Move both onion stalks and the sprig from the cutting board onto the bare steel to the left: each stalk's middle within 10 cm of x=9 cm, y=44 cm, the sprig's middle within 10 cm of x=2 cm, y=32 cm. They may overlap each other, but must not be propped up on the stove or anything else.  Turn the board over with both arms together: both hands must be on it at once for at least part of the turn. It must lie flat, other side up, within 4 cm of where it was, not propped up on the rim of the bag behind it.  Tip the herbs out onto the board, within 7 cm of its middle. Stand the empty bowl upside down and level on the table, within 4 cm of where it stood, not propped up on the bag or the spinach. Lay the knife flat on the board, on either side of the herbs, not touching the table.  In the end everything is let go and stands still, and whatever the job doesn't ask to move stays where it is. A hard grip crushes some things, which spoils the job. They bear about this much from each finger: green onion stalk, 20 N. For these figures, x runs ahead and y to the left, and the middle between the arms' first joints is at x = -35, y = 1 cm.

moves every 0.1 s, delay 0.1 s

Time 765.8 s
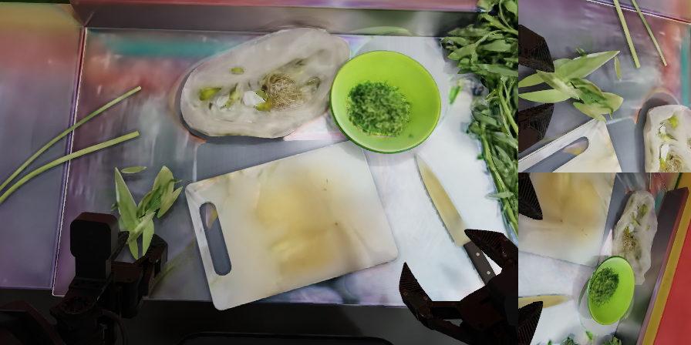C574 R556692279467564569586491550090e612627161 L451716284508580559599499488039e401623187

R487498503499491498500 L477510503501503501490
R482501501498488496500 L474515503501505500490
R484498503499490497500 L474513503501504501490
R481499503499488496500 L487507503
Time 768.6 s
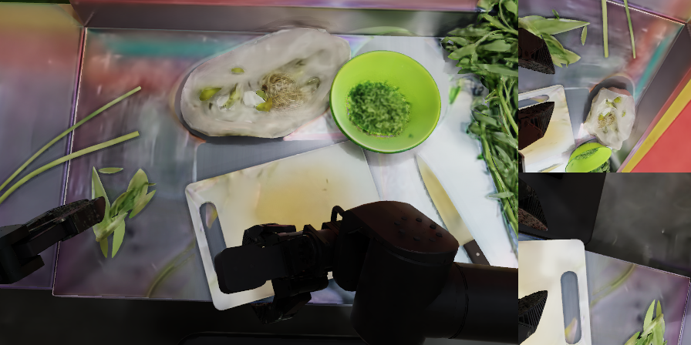C574 R495711266457590492478499598072e596639246 L444689292553563557578437497035e393605184

R493503496500497499500 L500495505501499497500
R493503497500497499500 L500495504501500498500
R493503497499497499500 L501495504500499498500
R493503498500497499500 L501495504500499497500
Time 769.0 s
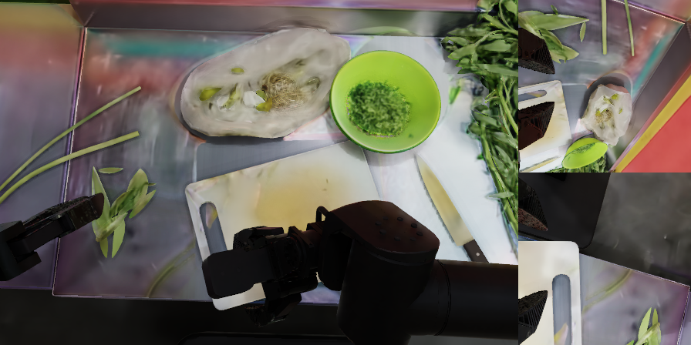C574 R492713264459591489474500597072e593639248 L445687292555561557575434498035e393605184

R495501498 L500496504
R498500498 L499498503
L500498502
L501499502
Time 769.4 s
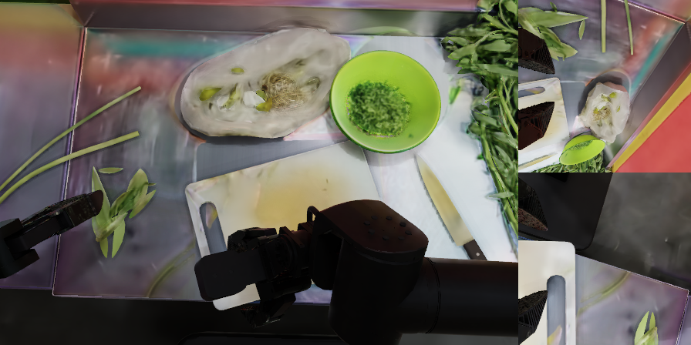C574 R491713264460591489473499596072e591639248 L444686293555560558574433499035e393605185

L501498502
L501498502
L500499501
hold
R497508498
R495515497
R496516496
R496513496
R496511497
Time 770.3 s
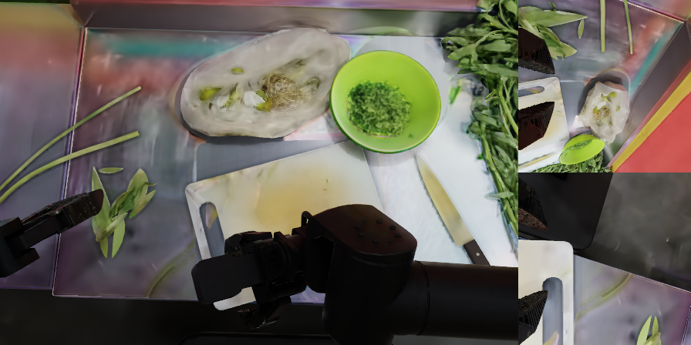C574 R490718263460591489473500596072e590640247 L444686293555560558574433499035e393605185

R497509497
R497508498
R497507499
R497506498
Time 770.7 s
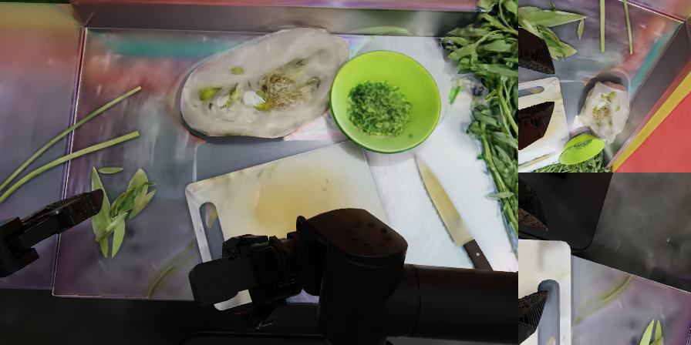C574 R488721262460591489472500596072e589641247 L444686293555560558574433499035e393605185

R498506499
R498506498
R498504499499500500460
R499501499499500501460
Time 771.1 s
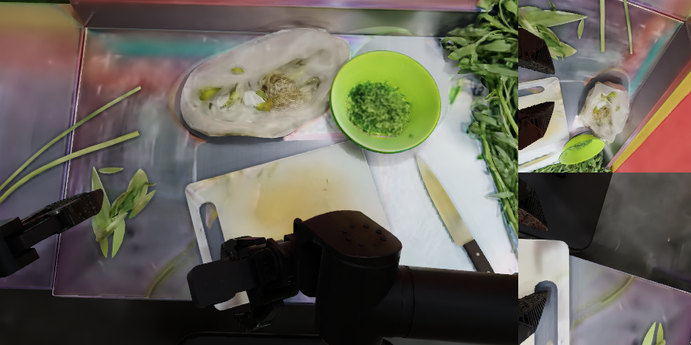C574 R488723262460591489472500596066e588641246 L444686293555560558574433498035e393605185

R499500500500500501465
R500500500500500500480
R500500501500500500480
R500500501500500500480
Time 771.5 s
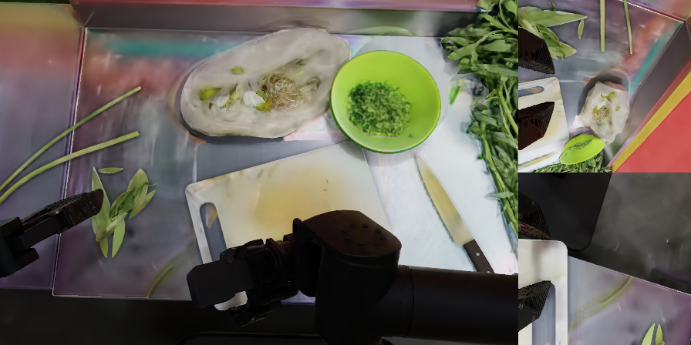C574 R488723262459591488472500596051e588641246 L444686293555560558574433498035e393605185

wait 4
R499498500500500501490 L504496499500501496500
R497495500499500502490 L507492498500501492500
R496489500498500504490 L508489497499501489500
R495484499498500506490 L510487497499501486500
R496476499497501509490 L511486497499501485500
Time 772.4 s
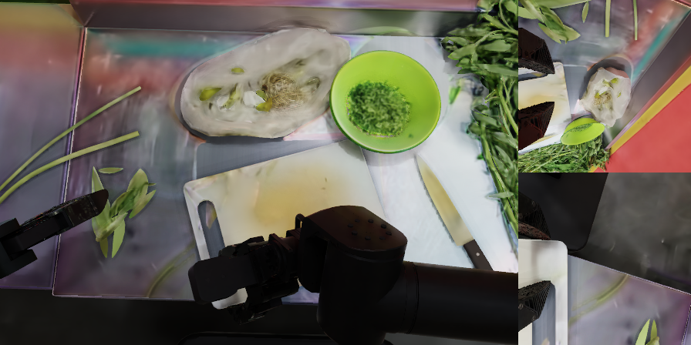C574 R486720263455588487472500596051e591641245 L449681292566550556562422497035e393605185

R497470499496501512490 L512487496499501485500
R498466501496502513490 L512488496499501486500
R499464503496504514490 L511488496498501486500
R499476502497503510490 L507493497499501491500
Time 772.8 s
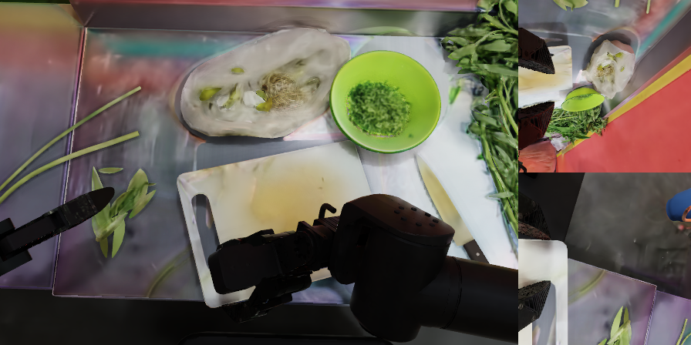C574 R485706263439578484475500597051e599641241 L454674291576536554544410498035e392606187

R499477503497504510490 L507494497499501492500
R497468503496506513490 L510490496499501488500
R498475503498505510490 L507494497499501491500
R499476503498506510490 L508494497499501491500
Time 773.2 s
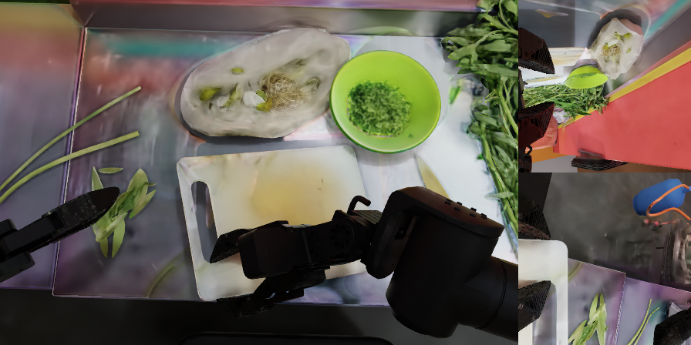C574 R484695265426566487482500598051e606641234 L457670290582524553530405498035e392607189

R497468504497508514490 L512489497499501487500
R499477503498506510490 L508495497499501492500
R501479503498506510490 L508495497499501492500
R499470505498508515490 L512490497499501488500
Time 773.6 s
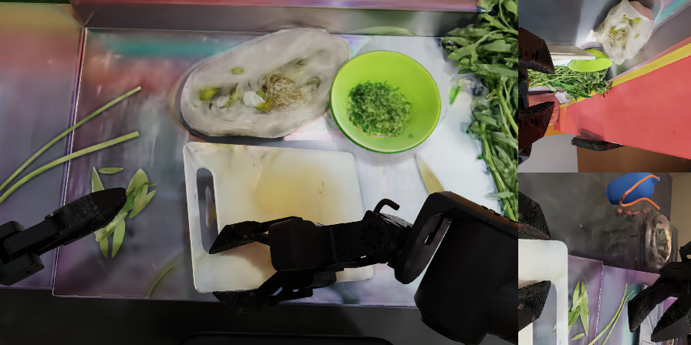C574 R483686267417555492490500600051e610642228 L461666289585514551518402498035e392609191

R501467505498509517490 L516490496498501486500
R503469504498509516490 L517490497499502486500
R506470503499508517490 L519490497499502485500
R507470502499507517490 L520490498499501485500
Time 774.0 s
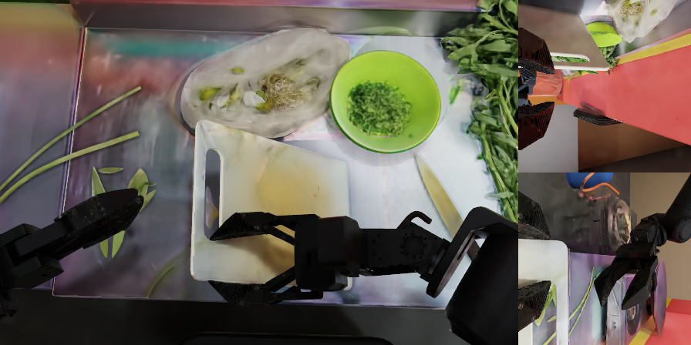C574 R484672270405532503503499600051e615642217 L468661287587497549497400500035e394613194

R510475501499506516490 L523491498499501484500
R511477499500504516490 L524491499499501485500
R507488499500502510490 L516495500499501491500
R506493499499501506490 L513496501500501492500
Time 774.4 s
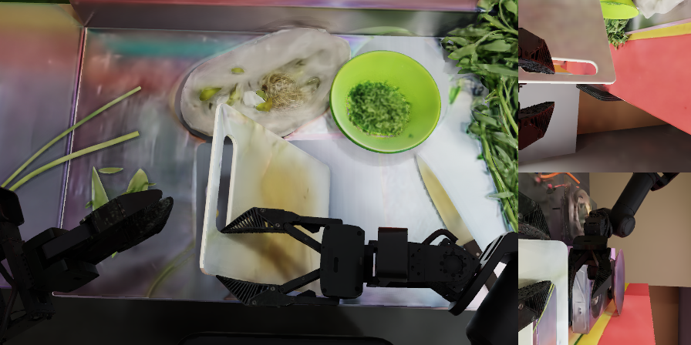C574 R487664270401513509509499600051e617641209 L476658286586482548479402502035e397620195

R506492499500500507490 L513497501500501492500
R506491498500500507490 L515499499499501493500
R504492499500500506490 L512498500499500494500
R503493498500500505490 L509499500499500495500
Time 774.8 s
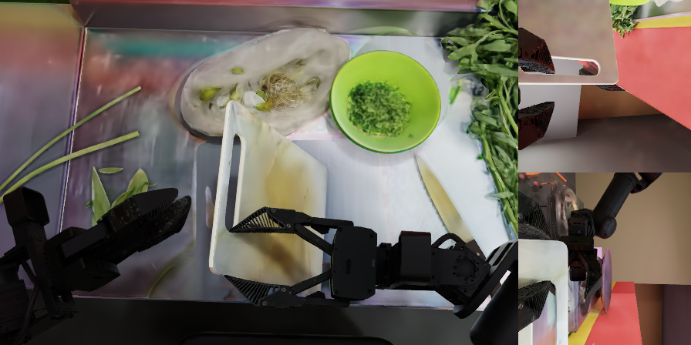C574 R490661270400505509509500600051e617641207 L481657286584474548470405502035e400625196

R502493499500500505490 L508499500499501496500
R503492499500500505490 L507499500500501496500
R503491499500500505490 L508499500500500496500e509510499
R503491499500500506490 L508500499499500496500
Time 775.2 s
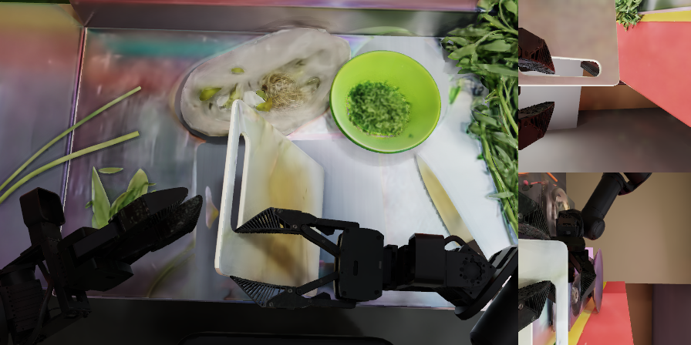C574 R491659269400499509509500600051e617642205 L484656286583470547465406503035e403628196

R502493500500500505490 L505500499
R500495500 L502501500
R500496500
R499496499
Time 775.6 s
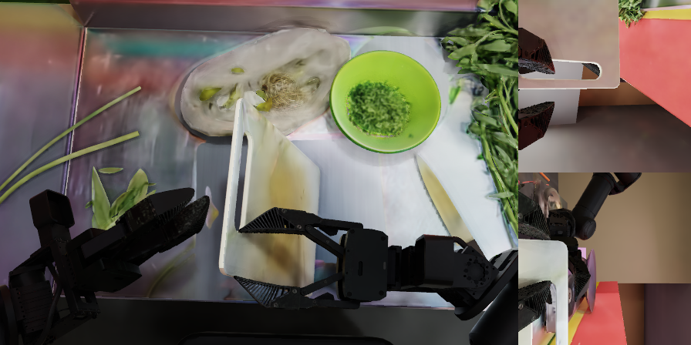C574 R492658269401496509509500600051e616642205 L485656286582469547463407503035e404630196

R499496499
R499497499
R499497500
R500497500
R500498500
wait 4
L507498506
L513496512
L513495512
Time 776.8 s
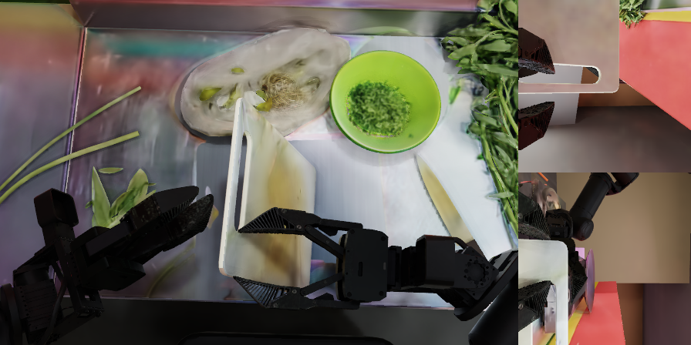C574 R492658269401495509509500600051e616642204 L488655289582469547463407504035e406632197

L510495509
L509496507
L508496506
L507496506
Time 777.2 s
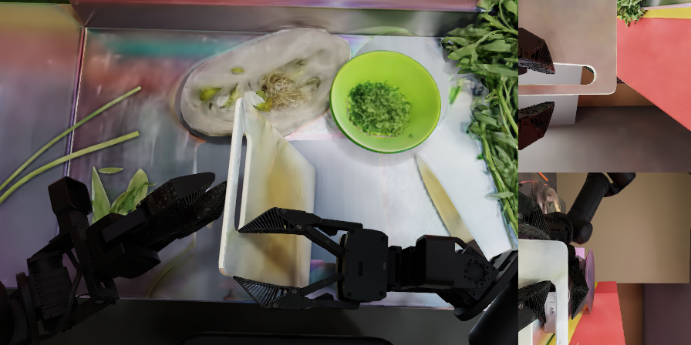C574 R492658269401495509509500600051e616642204 L491654291582469547463407504035e407634199

L506496505
L506496505
L505497504
L505497504
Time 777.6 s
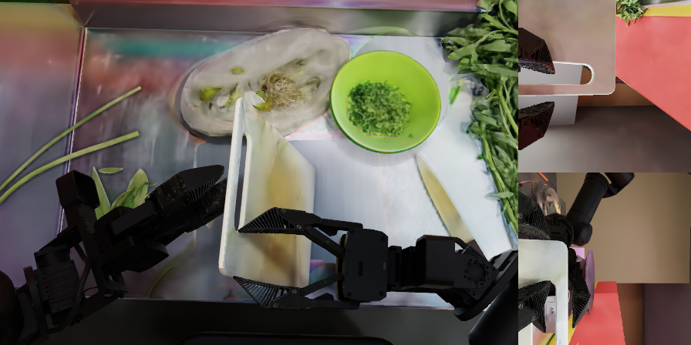C574 R492658269401495509509500600051e616642204 L494653293582469547462407504035e408635200

L504498502500500500464
L502500500500501500464
L500500500501500500474
L500501500500500501486
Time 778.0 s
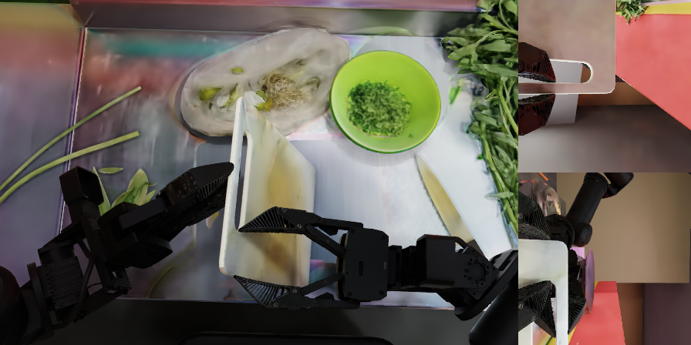C574 R492658269401495509509500600051e616642204 L494653293582468547462408504015e409635200

L501501500500500501485
L500501500500500501485
hold
hold
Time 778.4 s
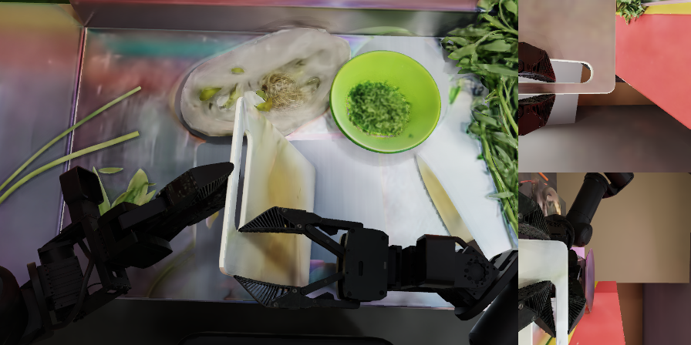C574 R492658270401495509509500600051e615643204 L494653293582469547463407504015e408635200

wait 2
R501496499500500503490 L502497499500500503490
R502493499500500507490 L504494499500500507490
R503489498500500512490 L506490498501500512490
R504487497501500515490 L507487497501500515490
R505487497501500518490 L508488496501500517490
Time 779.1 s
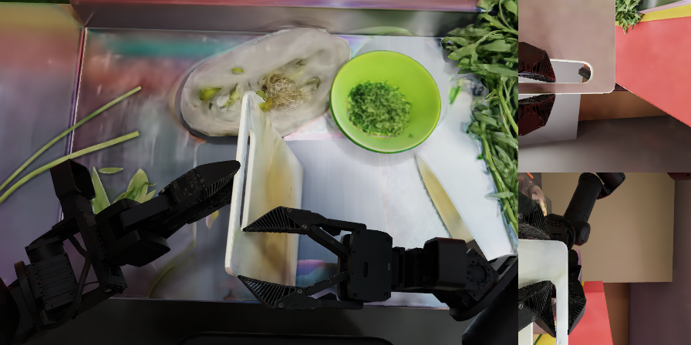C574 R494654269402480509509500600051e611645203 L497649293587482547478402502015e404630197

R505489497501500519490 L508489497501500517490
R505493498501500519490 L508494497501500518490
R505496498501500519490 L508497497501500518490
R504499499501501517490 L507499498501499516490
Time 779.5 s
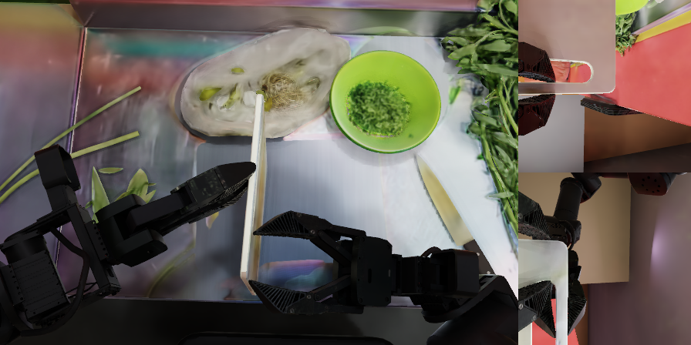C574 R497651267411455507508500600051e599651202 L501647291589504546505400500015e399622195

R503500500501501515490 L506501499501499514490
R501501500500501511490 L504502500501500510490
R500501501500501507490 L502501501501500506490
R500500501500500503520e494501507 L501500501501500503490
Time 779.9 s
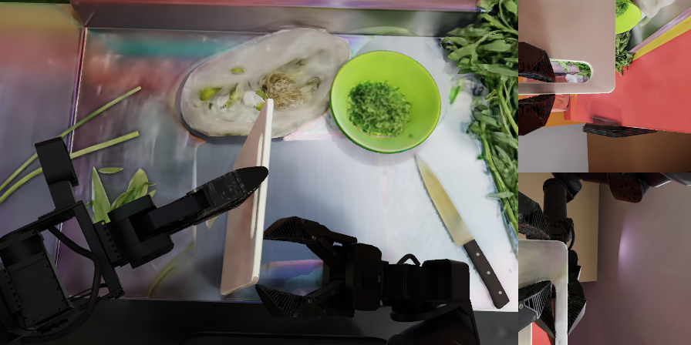C574 R498652267420441507509500600051e588654203 L503648290587517546520402499015e397619195

R499499501500500501520e500500506
R499502501500500500517 L500498501
R501504502499500499508 L500496501
R500505501 L500496500
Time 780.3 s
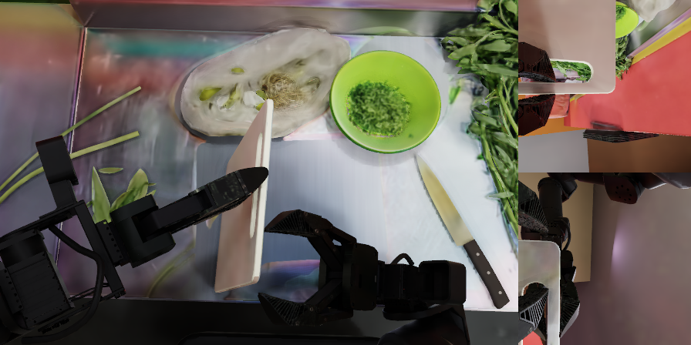C574 R498651267421439507509500600070e586654204 L503649291586519547522402498015e397619195

R501504501 L501496500
R501503501 L501497500
L501497500
R513510500 L500498500
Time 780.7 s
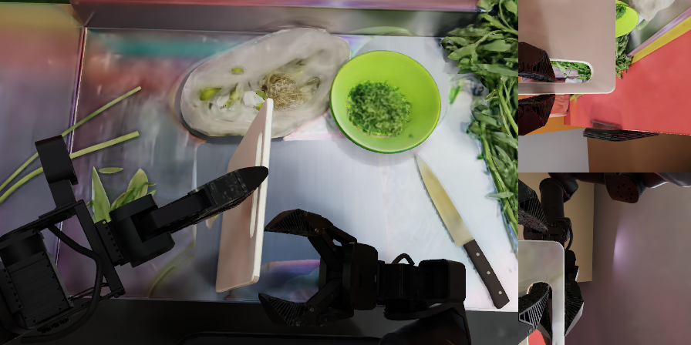C574 R498651267421440507509500600070e587654204 L503648291587518547521402498015e397619195

R524518500500501499500
R524519502
R525516506498508497500
R529514511497514495500
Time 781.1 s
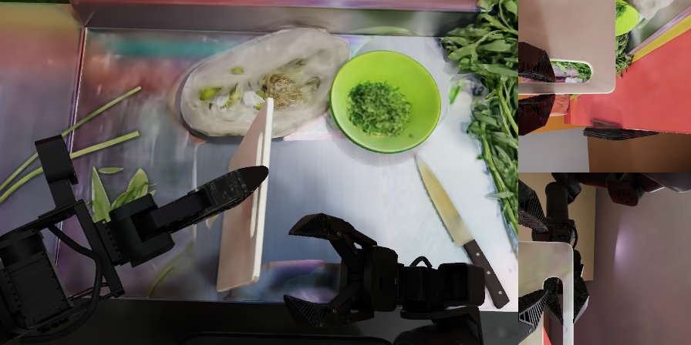C574 R507657268420441511514500599070e589653203 L503648291587518547521402498015e397619195

R523512506497510495500
R520509507497511495500 L501501500
R522507512496515494500 L502501500500500502490
R526508513496517493495e522491481 L507503500500500505490
